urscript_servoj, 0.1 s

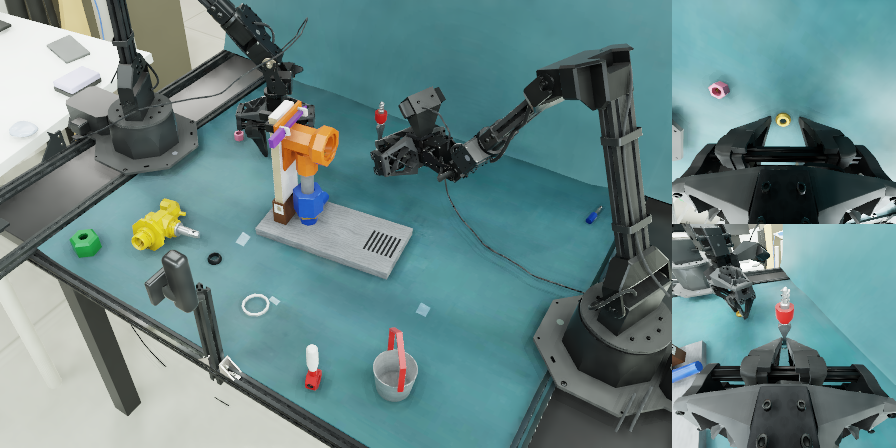R joints -23 28 30 -7 -43 6, 207 38 68, 32 90 -29, 94 -34 0, 6. L joints 30 1 46 0 42 -91, 131 235 13, 0 -1 -100, 50 -86 1, 46. Camera -682 -439 796, 61 40 -69, 55 -84 0
servoj([-0.4017, 0.4867, 0.5323, -0.1211, -0.7458, 0.1060]) # right
rq_move(234) # right
servoj([0.5185, 0.0253, 0.8102, 0.0054, 0.7275, -1.5868]) # left
rq_move(84) # left

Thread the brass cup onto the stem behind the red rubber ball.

rq_move(255) # right
servoj([0.5106, 0.0562, 0.8253, 0.0156, 0.7254, -1.5932]) # left
